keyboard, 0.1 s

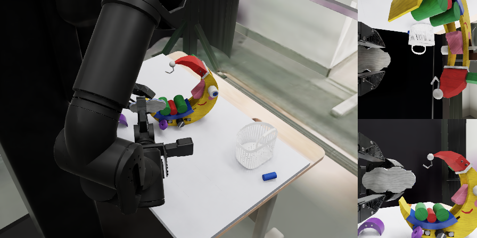R -108 723 829, -13 0 99, -1 100 0, 67. L -79 721 854, 92 1 -38, 1 -100 0, 49. Camera 898, 0 68 73, 100 0 0

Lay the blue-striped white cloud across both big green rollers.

R> d2 f1 s12 L> x43
